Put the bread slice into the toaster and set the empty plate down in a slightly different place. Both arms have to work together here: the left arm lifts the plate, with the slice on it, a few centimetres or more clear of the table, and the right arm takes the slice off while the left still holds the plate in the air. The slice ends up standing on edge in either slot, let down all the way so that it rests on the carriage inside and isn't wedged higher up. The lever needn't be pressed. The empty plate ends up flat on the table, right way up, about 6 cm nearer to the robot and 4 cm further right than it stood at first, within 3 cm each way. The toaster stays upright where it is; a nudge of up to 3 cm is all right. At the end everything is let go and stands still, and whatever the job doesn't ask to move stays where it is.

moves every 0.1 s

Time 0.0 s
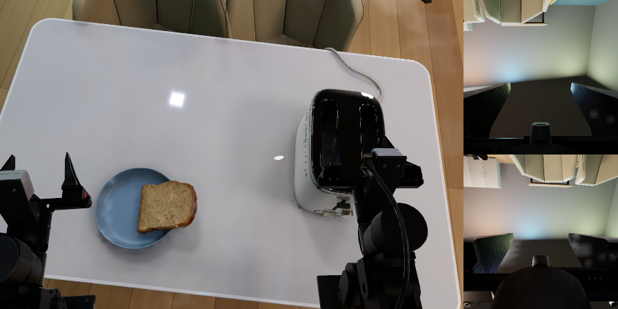C567 R567646320498506600400503498084 L433642308489506599401497489084

L500506501497501499500
L500512502494503499500
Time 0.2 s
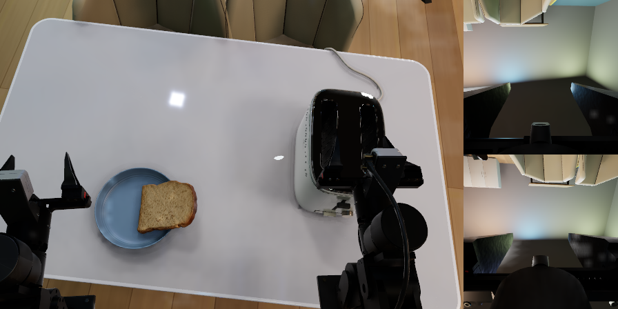C567 R567646320498506600400503498084 L432643308489508599401498489084

L500526504486507498492
L500537505480510497492
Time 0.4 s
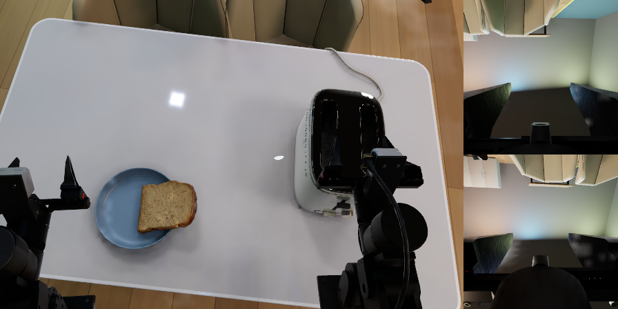C567 R567646320498506600400503498084 L432650309493519598400499493079

L502542506476512496489
L504540507477514496493
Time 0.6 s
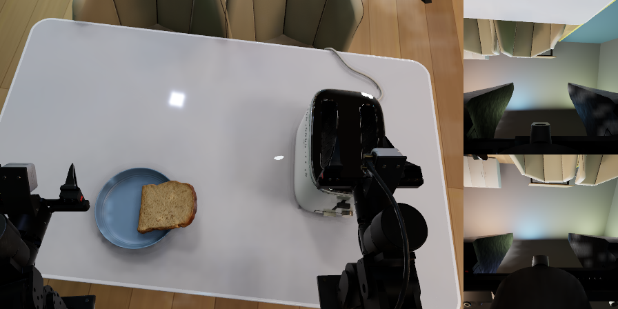C567 R567646320498506600400503498084 L432659310500536593400503499073

L503539507478514496490
L501539508478514496493
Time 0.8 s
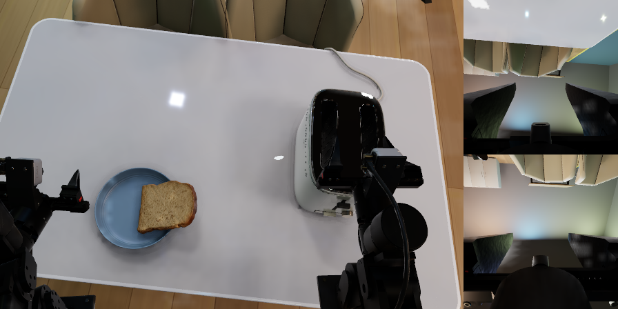C567 R567646320498506600400503498084 L432668311509551586400508506067

L500539508478514497490
L500540508478514497493
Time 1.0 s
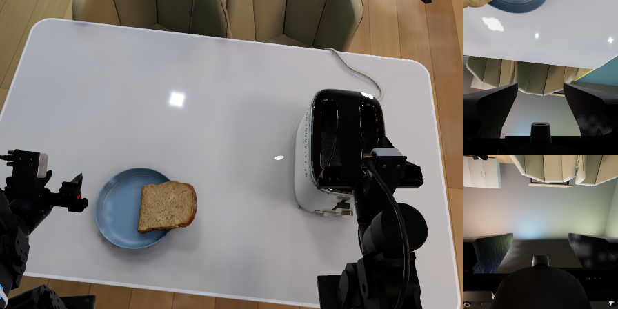C567 R567646320498506600400503498084 L432676312517563575402513512061

L500542507477513497490
L500544506476513496493
